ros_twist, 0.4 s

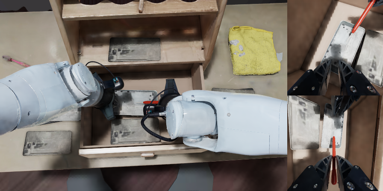R 432 -76 116, 36 14 -92, 93 4 37, 10. L 457 82 65, 12 -31 -94, -93 -36 0, 19. Camera 234 8 835, 30 -3 -96, -4 -100 2

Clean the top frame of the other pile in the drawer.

right_twist: {linear: {x: -0.002, y: -0.053, z: -0.008}, angular: {x: -0.14, y: 0.00, z: -0.05}}
right_gripper: {position: 0.000}
left_twist: {linear: {x: 0.000, y: 0.000, z: 0.000}, angular: {x: 0.00, y: 0.00, z: 0.00}}
left_gripper: {position: 0.018}
